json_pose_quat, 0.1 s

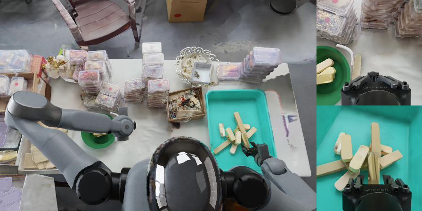R 238 -466 42, 55 2 -84, 23 -96 13, 49. L 322 193 123, 30 1 -95, 3 -100 0, 0. Camera -19 49 1329, 35 -1 -94, 0 -100 1
{"right": {"position": [0.238, -0.466, 0.042], "rotation": [0.029, 0.949, 0.129, 0.285], "gripper": 0.049}, "left": {"position": [0.322, 0.193, 0.123], "rotation": [0.001, -0.988, -0.016, -0.154], "gripper": 0.000}}

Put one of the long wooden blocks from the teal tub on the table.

{"right": {"position": [0.240, -0.468, 0.043], "rotation": [0.030, 0.949, 0.129, 0.286]}, "left": {"position": [0.321, 0.194, 0.122], "rotation": [0.003, -0.988, -0.018, -0.154]}}
